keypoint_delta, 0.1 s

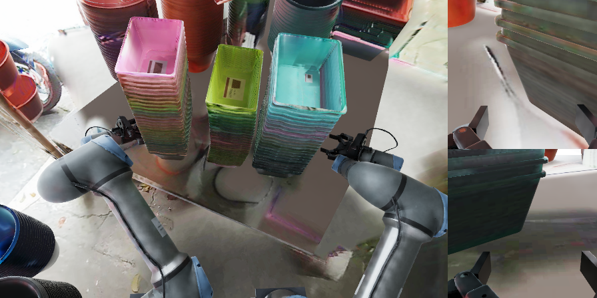R 499 1105 633, -75 36 56, 60 0 80, 88. L -336 1123 717, 70 43 57, 63 0 -78, 87. Camera 1188, 2 88 47, 100 -2 0

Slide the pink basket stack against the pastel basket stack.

R500500500 L500507501503501497497500504
